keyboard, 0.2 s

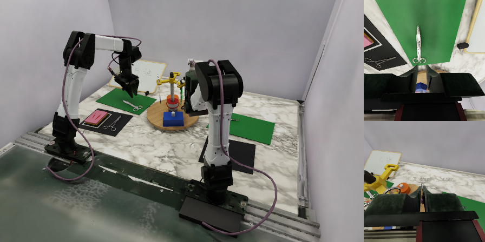R 56 495 938, 9 2 100, 100 1 -9, 7. L -254 598 1049, -7 100 5, 60 0 80, 25. Camera 673, 0 59 80, 100 0 0

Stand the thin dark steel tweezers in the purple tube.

R> a2 r3 q1 x7
